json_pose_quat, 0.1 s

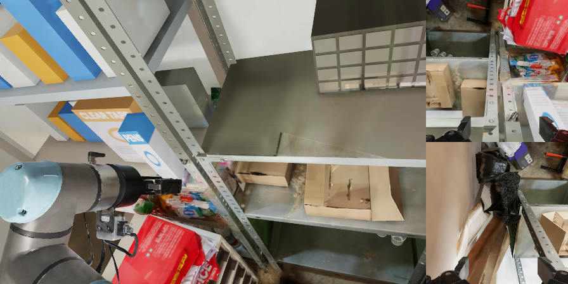R 372 -360 428, 47 1 -88, -1 100 1, 87. L 382 373 445, 51 2 -86, -1 100 2, 88. Camera 140 -3 929, 54 43 -73, 24 -90 -35
{"right": {"position": [0.372, -0.360, 0.428], "rotation": [0.244, -0.001, 0.970, 0.007], "gripper": 0.087}, "left": {"position": [0.382, 0.373, 0.445], "rotation": [0.262, -0.004, 0.965, 0.009], "gripper": 0.088}}

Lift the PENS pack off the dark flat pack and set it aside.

{"left": {"position": [0.388, 0.377, 0.441], "rotation": [0.275, -0.008, 0.961, 0.009]}}
